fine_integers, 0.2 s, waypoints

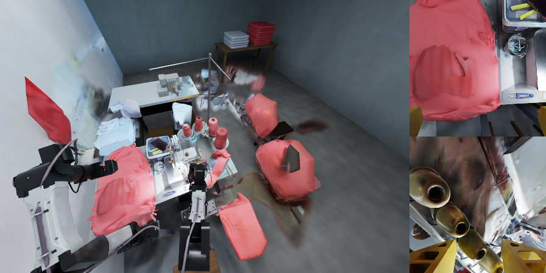R 259 -190 186, 82 14 -56, -56 40 -73, 37. L 274 207 430, 45 -3 -89, -1 -100 3, 94. Camera -83 -173 976, 57 -20 -80, -32 -95 0
25895,-18952,18641,-12714,18043,-5110,3679,27432,20735,43048,30252,-50,7184,9400

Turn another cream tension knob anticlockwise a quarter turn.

25900,-18979,18728,-10954,18888,-4137,3214,27430,20729,43067,30249,-57,7194,9400
